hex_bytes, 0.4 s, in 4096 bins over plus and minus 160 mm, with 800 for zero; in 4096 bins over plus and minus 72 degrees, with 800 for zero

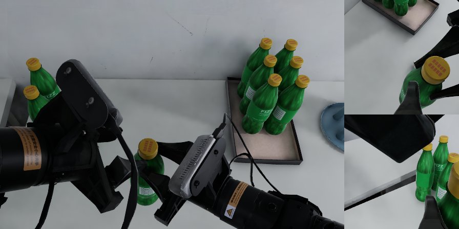R -17 414 196, -83 22 51, 53 0 85, 38. L -47 343 174, 58 70 42, 59 0 -81, 54. Camera 721, 4 83 56, 100 -5 0

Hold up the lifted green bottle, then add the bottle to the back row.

7ED7F77FB8047FD7FBFFF7F88019F38028018037CD
